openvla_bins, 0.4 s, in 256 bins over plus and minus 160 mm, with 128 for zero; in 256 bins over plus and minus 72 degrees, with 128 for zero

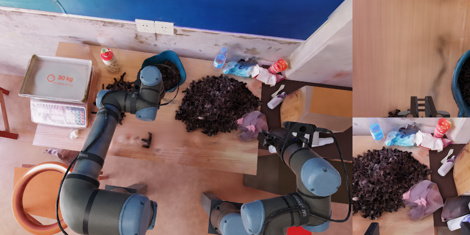R 351 56 836, 7 -29 95, 99 13 -3, 87. L -85 -85 1152, 0 20 98, 8 -98 20, 11. Camera 1254, 0 -21 -98

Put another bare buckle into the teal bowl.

128 128 128 128 128 128 255 131 48 171 127 128 129 0
